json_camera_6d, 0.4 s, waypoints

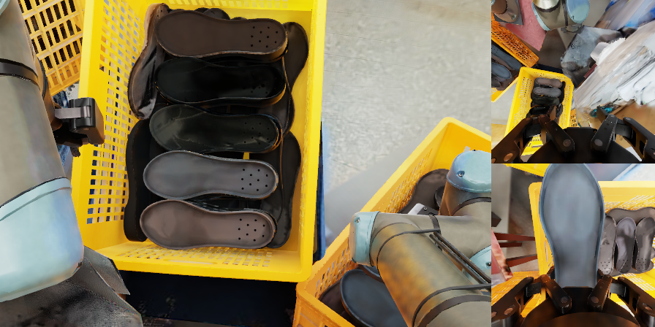R 361 229 1027, 9 69 72, 68 -57 47, 83. L -219 -17 559, -22 24 95, -97 4 -23, 88. Camera 1457, 0 -63 -78
{"right": {"position": [0.361, 0.229, 1.027], "rotation": [-0.732, -0.444, 0.517, 0.676, -0.568, 0.469], "gripper": 0.083}, "left": {"position": [-0.219, -0.017, 0.559], "rotation": [0.098, 0.970, -0.223, -0.972, 0.044, -0.232], "gripper": 0.088}}

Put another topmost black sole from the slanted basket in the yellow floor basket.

{"right": {"position": [0.363, 0.315, 1.122], "rotation": [-0.720, -0.453, 0.526, 0.688, -0.563, 0.458], "gripper": 0.066}, "left": {"position": [-0.219, -0.017, 0.559], "rotation": [0.097, 0.970, -0.223, -0.972, 0.044, -0.232], "gripper": 0.088}}
